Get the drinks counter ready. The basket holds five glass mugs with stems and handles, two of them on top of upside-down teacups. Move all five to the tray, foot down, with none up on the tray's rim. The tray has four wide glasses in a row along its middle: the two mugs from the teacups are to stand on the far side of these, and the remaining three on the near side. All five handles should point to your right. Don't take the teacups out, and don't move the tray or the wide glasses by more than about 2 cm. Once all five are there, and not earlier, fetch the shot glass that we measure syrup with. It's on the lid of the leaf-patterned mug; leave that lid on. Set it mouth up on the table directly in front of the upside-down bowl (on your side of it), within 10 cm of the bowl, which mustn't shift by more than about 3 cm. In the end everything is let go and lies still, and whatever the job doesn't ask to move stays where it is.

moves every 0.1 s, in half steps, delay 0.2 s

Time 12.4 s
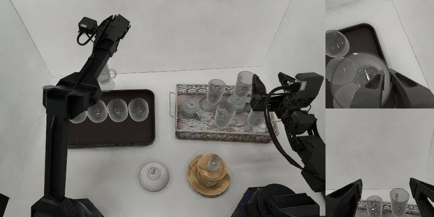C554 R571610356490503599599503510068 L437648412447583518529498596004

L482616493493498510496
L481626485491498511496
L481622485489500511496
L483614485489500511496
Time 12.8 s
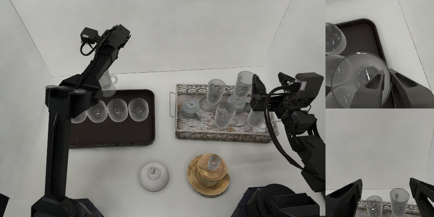C554 R571610356490503599599503510068 L436658413446583518525496597004

L483596487489500511496
L483580489491500511496
L483562489491500511496
L485552489491502509496
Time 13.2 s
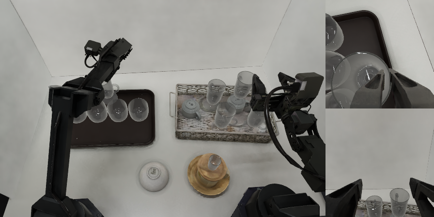C554 R571610356490503599599503510068 L436670412446583517525496597004

L485544489491502509496
L485540489491500509496
L483538489491500511496
L483538487491500511496
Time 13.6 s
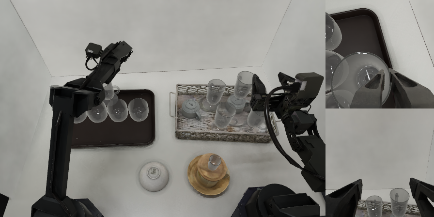C554 R571610356490503599599503510068 L436672412446582517525496597004

L487532489491500507496
L492520493494500504496
L496510498
L496504500
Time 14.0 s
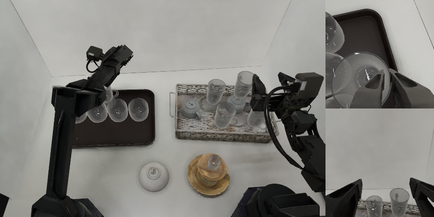C554 R571610356490503599599503510068 L435676411443581514525500597004

hold
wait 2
L498492502
L498488502
L497490508
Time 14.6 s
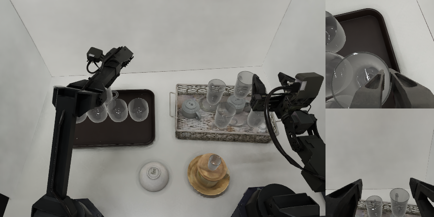C554 R571610356490503599599503510068 L434677410443581513525502597004

L497490516
L498492522
L498496522
L499496518
